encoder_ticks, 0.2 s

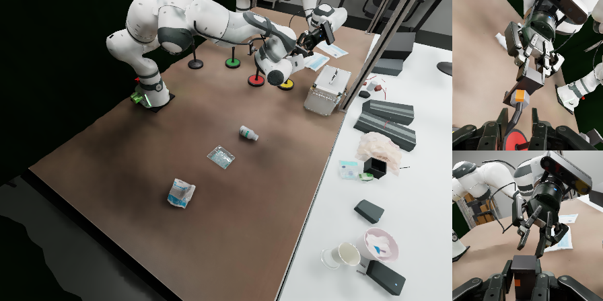R joints -16 52 50 -94 62 135 -112, 611 -44 232, -6 98 -21, 97 1 -24, 31. L joints 13 75 -66 -69 -7 119 43, 613 28 220, -36 -86 -35, -66 -3 75, 32. Camera 816 -1084 765, -29 49 -82, 85 52 1
1869,2637,2616,976,2749,3579,776,31,2192,2901,1293,1268,1966,3402,2533,32

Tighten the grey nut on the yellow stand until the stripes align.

1825,2593,2657,887,2785,3649,607,0,2192,2901,1293,1268,1966,3402,2533,32
